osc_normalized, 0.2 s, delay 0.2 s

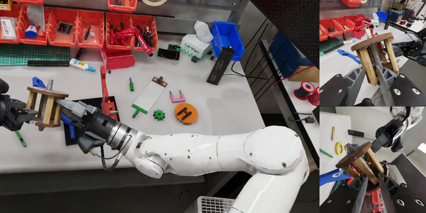R 425 144 243, 36 92 16, -18 -10 98, 22. L 402 220 221, 52 -55 -65, -64 -76 12, 22. Camera -15 -8 858, 60 -15 -79, 0 -98 18

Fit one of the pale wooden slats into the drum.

[-0.005, 0.000, 0.000, -0.004, 0.002, 0.004, 1.00, 0.000, -0.002, 0.001, 0.000, 0.000, 0.000, 0.50]
